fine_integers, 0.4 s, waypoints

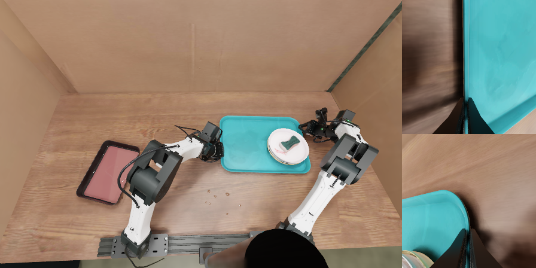R 498 -489 22, 58 41 -70, -6 -84 -54, 6. L 354 -71 21, 13 -53 -84, -3 -85 53, 5. Camera -1 37 847, 50 -2 -87, -3 -100 1
49803,-48934,2168,-24822,3042,-7795,594,35371,-7073,2057,25783,47,1757,503

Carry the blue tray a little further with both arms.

49809,-48734,2968,-24795,3098,-7805,0,35560,-7478,3457,25837,45,1886,0
